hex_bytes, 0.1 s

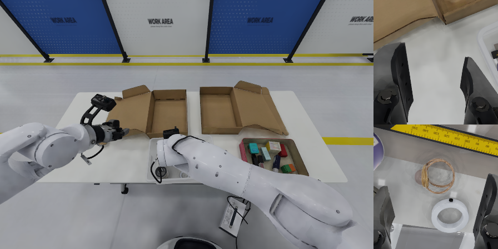R -44 621 244, -4 96 28, 99 0 17, 67. L -255 461 308, 26 71 66, 93 0 -37, 40. Camera 682, -1 82 58, 100 1 0

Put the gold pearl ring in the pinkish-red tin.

7E97FC8418057F07F16E3800800800800800800A82
